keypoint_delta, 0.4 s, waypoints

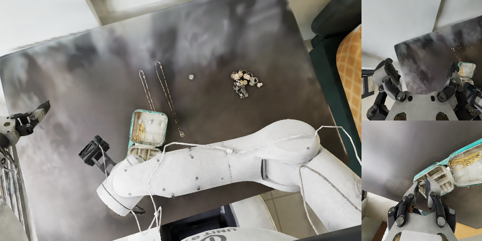R -136 884 13, -15 98 14, 66 -1 75, 16. L -356 699 159, 7 57 82, 100 -2 -7, 120. Camera 931, 0 99 16, 100 0 0

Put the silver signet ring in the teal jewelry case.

R499501500509499510492500491
